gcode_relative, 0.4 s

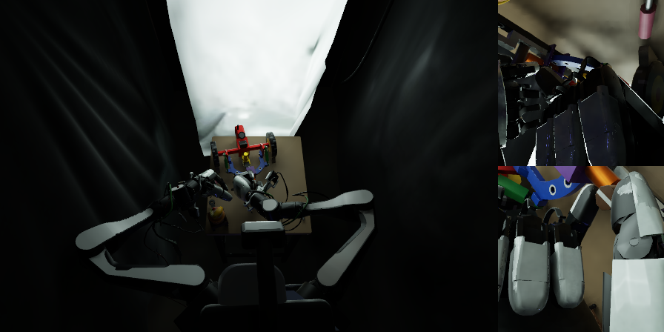R 429 5 79, 26 -17 -95, -49 -87 2, 14, tips 49 88 59, 51 48 64, 27 74 -2, 39 71 -18, 48 69 -36. L 362 115 121, 6 -93 -36, 83 25 -50, 37, tips 32 -111 65, 36 -39 73, 25 -74 9, 40 -72 -4, 57 -69 -15. Camera -100 38 1163, 49 -1 -87, 1 -100 1

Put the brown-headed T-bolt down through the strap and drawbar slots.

T1 G91 G1 X1.1 Y0.0 Z0.8 A0.0 B-0.5 C0.2 S0.0
T2 G91 G1 X0.0 Y0.0 Z0.0 A0.0 B0.0 C0.0 S42.8
